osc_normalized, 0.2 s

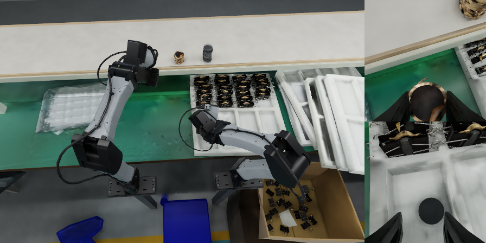R 256 -121 82, 67 -12 -73, -19 -98 -1, 46. L 375 118 284, 61 -21 -77, -31 -95 2, 41. Camera -190 24 918, 48 -3 -88, -6 -100 0

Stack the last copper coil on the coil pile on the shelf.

[0.000, 0.002, -0.005, -0.009, 0.000, -0.005, 0.06, 0.191, -0.281, 0.094, 0.007, -0.001, -0.111, 0.27]
